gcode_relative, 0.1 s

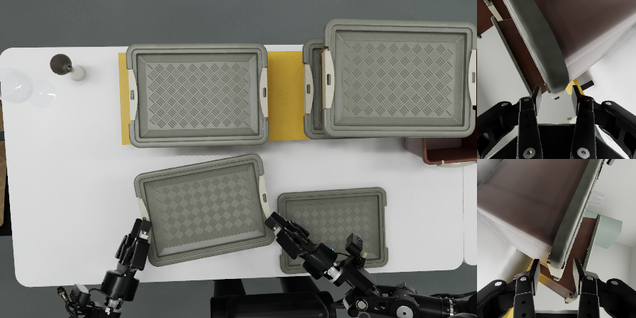R 332 31 128, 65 72 -25, -6 37 93, 43. L 331 330 127, 90 -34 -26, -8 46 -89, 44. Camera 523 181 1033, -5 -8 -100, -2 -100 8

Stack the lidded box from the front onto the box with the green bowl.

T1 G91 G1 X-1.1 Y-1.8 Z-1.5 A-0.1 B0.3 C0.0 S0.0
T2 G91 G1 X0.0 Y0.0 Z0.0 A-0.1 B0.1 C-0.2 S0.0
